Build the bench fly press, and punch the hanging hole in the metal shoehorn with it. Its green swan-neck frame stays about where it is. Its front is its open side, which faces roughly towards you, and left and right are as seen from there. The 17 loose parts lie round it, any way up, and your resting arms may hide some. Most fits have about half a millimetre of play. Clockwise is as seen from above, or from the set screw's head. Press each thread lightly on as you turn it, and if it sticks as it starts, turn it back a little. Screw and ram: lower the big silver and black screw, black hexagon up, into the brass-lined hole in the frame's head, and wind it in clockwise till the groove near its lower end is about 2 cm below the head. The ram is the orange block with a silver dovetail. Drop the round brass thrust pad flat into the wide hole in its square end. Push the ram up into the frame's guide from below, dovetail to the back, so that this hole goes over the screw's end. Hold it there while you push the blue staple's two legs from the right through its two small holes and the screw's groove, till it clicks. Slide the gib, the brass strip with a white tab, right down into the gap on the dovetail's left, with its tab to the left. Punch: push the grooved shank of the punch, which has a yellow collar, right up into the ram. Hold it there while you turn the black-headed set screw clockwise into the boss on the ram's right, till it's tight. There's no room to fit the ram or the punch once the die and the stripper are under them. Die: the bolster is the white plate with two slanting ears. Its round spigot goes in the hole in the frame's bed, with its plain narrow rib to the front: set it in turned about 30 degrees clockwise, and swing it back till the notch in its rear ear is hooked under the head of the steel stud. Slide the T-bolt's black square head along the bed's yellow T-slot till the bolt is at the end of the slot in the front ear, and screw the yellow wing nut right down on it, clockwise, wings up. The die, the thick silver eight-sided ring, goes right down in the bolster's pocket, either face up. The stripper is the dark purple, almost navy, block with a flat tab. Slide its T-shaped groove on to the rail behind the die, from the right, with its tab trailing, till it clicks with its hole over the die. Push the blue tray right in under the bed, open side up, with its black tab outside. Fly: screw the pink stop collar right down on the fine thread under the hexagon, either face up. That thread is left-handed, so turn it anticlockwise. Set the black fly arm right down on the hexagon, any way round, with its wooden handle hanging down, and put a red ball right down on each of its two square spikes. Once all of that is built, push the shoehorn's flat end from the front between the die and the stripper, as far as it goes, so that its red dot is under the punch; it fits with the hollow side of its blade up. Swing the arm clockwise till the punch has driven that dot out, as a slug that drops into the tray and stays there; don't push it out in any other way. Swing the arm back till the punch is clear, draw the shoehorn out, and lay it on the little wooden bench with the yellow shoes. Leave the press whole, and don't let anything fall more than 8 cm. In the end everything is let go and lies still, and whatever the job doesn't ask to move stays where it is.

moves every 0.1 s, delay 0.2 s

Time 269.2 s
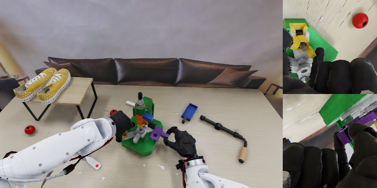C544 R524652344414526545453500411014e594596252 L474651350501600500544500590047e396591266

L499500502500515501490
L499500501500515501490
L499500502500515500490
L499501502500515500490
